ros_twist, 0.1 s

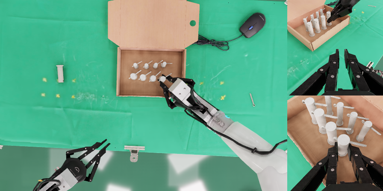R 480 -57 36, 48 56 -68, 76 -65 0, 19. L 269 130 141, 57 -69 -44, -77 -64 2, 11. Camera 455 -1 871, -4 1 -100, 1 -100 -1

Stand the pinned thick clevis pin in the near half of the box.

right_twist: {linear: {x: -0.002, y: 0.003, z: -0.004}, angular: {x: 0.00, y: 0.00, z: 0.00}}
right_gripper: {position: 0.000}
left_twist: {linear: {x: 0.000, y: 0.000, z: 0.000}, angular: {x: 0.00, y: 0.00, z: 0.00}}
left_gripper: {position: 0.011}
